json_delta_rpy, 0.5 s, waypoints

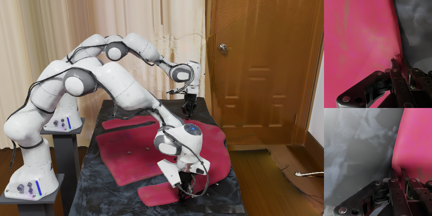R 610 -416 20, -9 12 -99, -40 91 14, 11. L 712 311 32, -10 -14 -98, 70 69 -17, 12. Camera 486 -1590 952, 3 91 -41, 100 -4 0

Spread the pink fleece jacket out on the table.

{"right": {"position": {"x": -81.1, "y": 20.3, "z": 3.9}, "rotation": {"roll": 1.1, "pitch": -0.9, "yaw": -8.1}, "grip": 0.00}, "left": {"position": {"x": 0.7, "y": 3.2, "z": -4.1}, "rotation": {"roll": 0.1, "pitch": 0.0, "yaw": 0.1}, "grip": 0.00}}
